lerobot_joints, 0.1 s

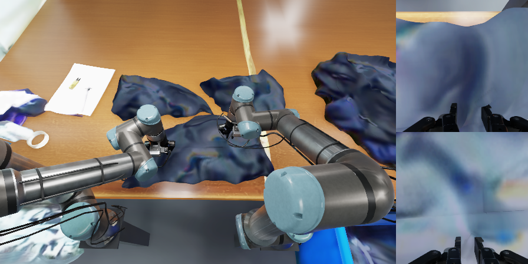R joints 97 -88 123 -125 -89 6, 416 -189 112, -1 3 -100, -1 100 3, 22. L joints 35 -96 132 -127 -91 -56, 322 138 111, 1 -3 -100, -1 100 -3, 37. Camera -100 -21 1004, 51 -1 -86, 1 -100 1
{"right_j1.pos": 97.1, "right_j2.pos": -87.8, "right_j3.pos": 122.8, "right_j4.pos": -124.8, "right_j5.pos": -88.7, "right_j6.pos": 6.4, "right_grip.pos": 25, "left_j1.pos": 34.8, "left_j2.pos": -96.0, "left_j3.pos": 131.5, "left_j4.pos": -127.1, "left_j5.pos": -91.0, "left_j6.pos": -56.0, "left_grip.pos": 43}

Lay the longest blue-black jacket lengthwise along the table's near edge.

{"right_j1.pos": 98.3, "right_j2.pos": -86.4, "right_j3.pos": 123.7, "right_j4.pos": -127.4, "right_j5.pos": -89.6, "right_j6.pos": 7.6, "right_grip.pos": 0, "left_j1.pos": 34.8, "left_j2.pos": -94.9, "left_j3.pos": 132.5, "left_j4.pos": -128.4, "left_j5.pos": -90.1, "left_j6.pos": -55.7, "left_grip.pos": 4}
